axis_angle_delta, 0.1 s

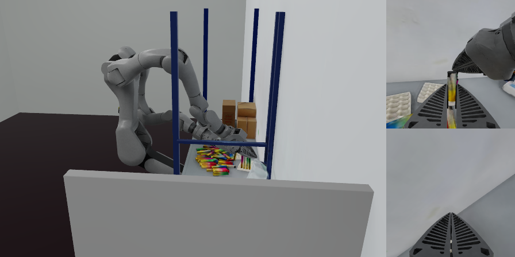R 680 -148 87, 72 20 -67, -34 -74 -59, 0. L 574 -103 93, 88 -31 -36, -28 -95 15, 18. Camera 527 -1767 824, -9 93 -34, 99 10 0

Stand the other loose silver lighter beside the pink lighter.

right position: 0.0 0.0 0.0; rotation: -0.21 -0.97 -0.08 0.1
left position: 0.3 -0.6 -0.9; rotation: -0.58 -0.79 0.20 2.6; gripper: 0.4
